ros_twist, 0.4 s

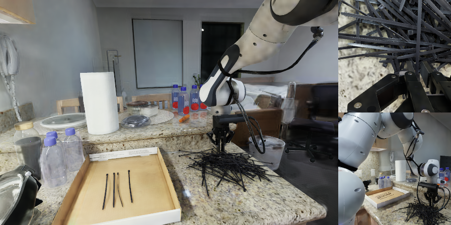R 590 -129 34, -8 2 -100, 27 96 0, 18. Camera 14 425 408, 87 -43 -24, -45 -89 -2

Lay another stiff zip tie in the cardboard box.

twist: {linear: {x: 0.000, y: 0.002, z: 0.002}, angular: {x: 0.00, y: 0.00, z: 0.00}}
gripper: {position: 0.000}
